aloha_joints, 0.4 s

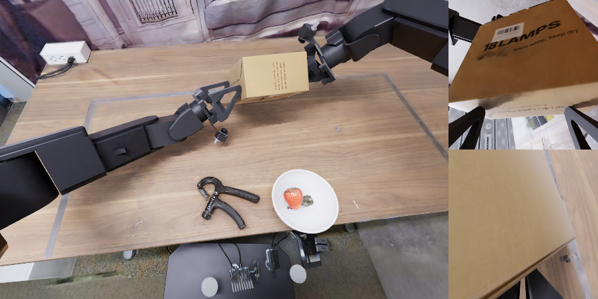R joints -73 32 85 -49 -50 70 13, 644 -152 126, -3 69 -72, 100 1 -3, 4. L joints 41 -29 -74 73 -99 32 -27, 595 12 145, 51 -80 31, 78 27 -57, 91. Torso joints 20. Base. Camera 218 28 501, 49 0 -87, 1 -100 0
[0.723, -0.509, -1.300, 1.276, -1.735, 0.563, -0.464, 0.91, -1.274, 0.556, 1.479, -0.849, -0.872, 1.228, 0.221, 0.04, 0.020, 0.000, 0.000, 0.000]

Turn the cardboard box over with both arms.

[0.789, -0.530, -1.334, 1.292, -1.848, 0.554, -0.397, 0.92, -1.289, 0.535, 1.464, -0.880, -0.878, 1.230, 0.204, 0.03, 0.020, 0.000, 0.000, 0.000]
